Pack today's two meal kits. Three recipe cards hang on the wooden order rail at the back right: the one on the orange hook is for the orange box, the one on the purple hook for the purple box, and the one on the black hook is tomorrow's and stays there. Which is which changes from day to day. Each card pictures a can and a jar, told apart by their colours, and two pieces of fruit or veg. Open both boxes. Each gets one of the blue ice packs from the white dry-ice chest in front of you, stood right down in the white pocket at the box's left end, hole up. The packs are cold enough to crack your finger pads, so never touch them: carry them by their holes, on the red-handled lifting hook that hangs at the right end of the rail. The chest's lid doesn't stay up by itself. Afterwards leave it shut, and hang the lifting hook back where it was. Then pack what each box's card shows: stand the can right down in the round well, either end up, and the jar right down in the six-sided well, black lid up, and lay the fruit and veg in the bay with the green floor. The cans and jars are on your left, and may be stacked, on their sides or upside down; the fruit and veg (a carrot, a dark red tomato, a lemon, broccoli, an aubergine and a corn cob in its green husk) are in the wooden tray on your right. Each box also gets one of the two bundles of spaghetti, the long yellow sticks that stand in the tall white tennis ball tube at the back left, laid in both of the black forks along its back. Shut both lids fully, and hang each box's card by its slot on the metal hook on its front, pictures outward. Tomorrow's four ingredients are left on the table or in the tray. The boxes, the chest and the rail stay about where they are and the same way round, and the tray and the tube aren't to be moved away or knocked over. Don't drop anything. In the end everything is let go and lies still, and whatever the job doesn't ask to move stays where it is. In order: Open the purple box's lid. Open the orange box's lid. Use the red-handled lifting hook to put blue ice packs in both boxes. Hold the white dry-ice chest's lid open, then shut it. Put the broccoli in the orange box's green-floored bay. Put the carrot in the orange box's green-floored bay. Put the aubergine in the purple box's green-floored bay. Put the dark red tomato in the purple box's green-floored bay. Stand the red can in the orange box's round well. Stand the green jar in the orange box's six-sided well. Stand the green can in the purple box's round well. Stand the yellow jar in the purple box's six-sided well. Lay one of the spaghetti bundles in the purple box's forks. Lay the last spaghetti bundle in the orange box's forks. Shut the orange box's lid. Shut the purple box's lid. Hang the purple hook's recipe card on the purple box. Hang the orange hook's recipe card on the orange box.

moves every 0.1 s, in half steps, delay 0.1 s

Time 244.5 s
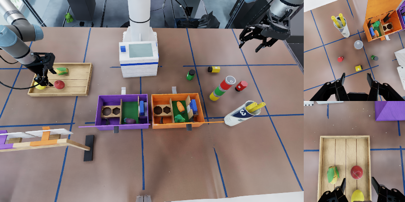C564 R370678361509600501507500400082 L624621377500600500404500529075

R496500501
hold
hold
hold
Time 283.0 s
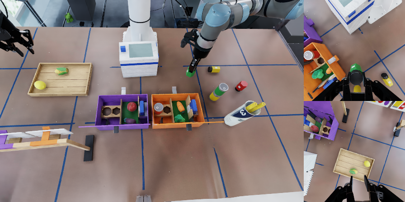C564 R369626362500600500408500461040 L567656373500600500554500584042

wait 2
L501502502
L501502502
hold
L486506482498498499490
L451512427493496502490
L401514352486490507490
L350502276479486511490
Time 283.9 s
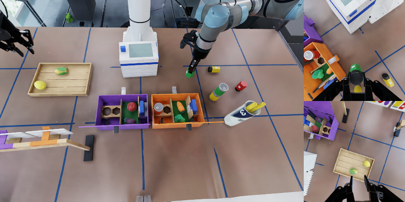C564 R369626362500600500408500461040 L565658371500600499553501585042

L371496300481488509490
L351476274479486511490
L354460277480488511490
L385462325485490509490
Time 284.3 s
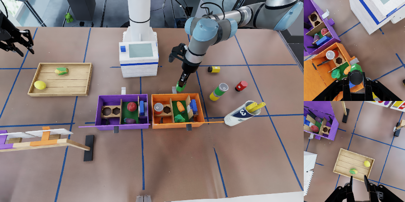C564 R369626362500600500408500461040 L549658347496600491548510587042

L404460355488492507490
L438470407490494506490
L463478443495496503490
L480484468
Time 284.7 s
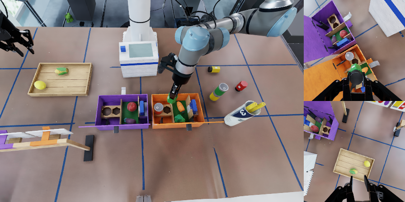C564 R369626362500600500408500461040 L537655329493599486545516588042

L491490481
L495492488
L498494491
L500494494
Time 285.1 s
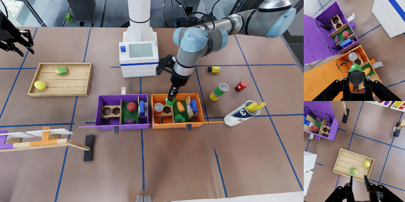C564 R369626362500600500408500461040 L535654326493599485544517588042

L501496496
hold
hold
hold
